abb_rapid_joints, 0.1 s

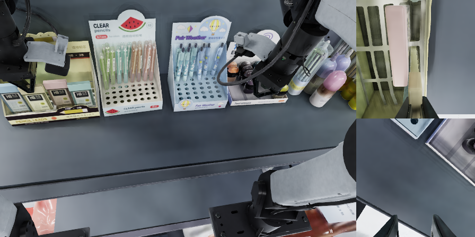R joints -13 78 65 -69 -3 -51, 248 -277 143, 16 2 -99, 62 -78 8, 30. L joints 0 103 85 -73 -1 88, 328 233 120, 0 2 -100, -100 -3 0, 9. Camera -91 15 554, 55 -17 -82, -18 -98 9
T_ROB_R: MoveAbsJ [-13.0,77.8,65.2,-68.8,-3.1,-51.2], vmax, fine, tool0;
T_ROB_R: g_MoveTo 29.6;
T_ROB_L: MoveAbsJ [0.0,102.7,85.3,-73.0,-0.9,88.2], vmax, fine, tool0;
T_ROB_L: g_MoveTo 9.1;

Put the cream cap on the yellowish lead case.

T_ROB_R: g_MoveTo 30.2;
T_ROB_L: MoveAbsJ [0.0,102.7,85.3,-72.9,-0.9,88.2], vmax, fine, tool0;
T_ROB_L: g_MoveTo 2.6;
